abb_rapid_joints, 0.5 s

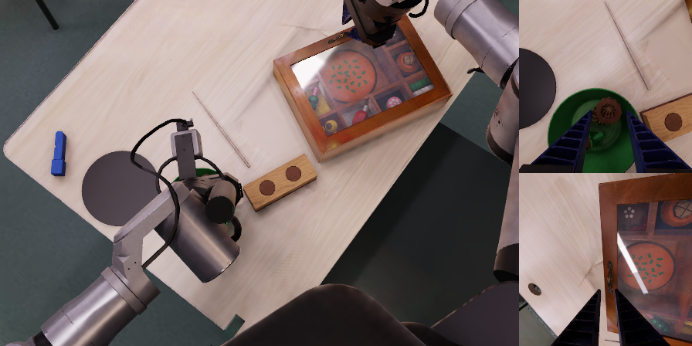R joints -61 -62 55 -49 -88 60 5, 508 -437 103, 26 -3 -97, -96 13 -26, 20. L joints -64 18 -68 -85 35 68 30, 411 -87 59, 41 -26 -88, -39 -92 9, 46. Camera 136 -16 1105, 23 -14 -96, -54 -84 0
T_ROB_R: MoveAbsJ [-60.8,-62.4,54.9,-49.1,-87.6,60.4,5.4], vmax, fine, tool0;
T_ROB_R: g_MoveTo 20.2;
T_ROB_L: MoveAbsJ [-63.9,18.4,-67.7,-84.7,35.0,68.4,29.5], vmax, fine, tool0;
T_ROB_L: g_MoveTo 45.7;

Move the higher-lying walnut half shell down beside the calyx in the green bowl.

T_ROB_R: g_MoveTo 19.7;
T_ROB_L: MoveAbsJ [-64.4,18.3,-68.8,-83.2,35.9,66.6,29.4], vmax, fine, tool0;
T_ROB_L: g_MoveTo 0.0;
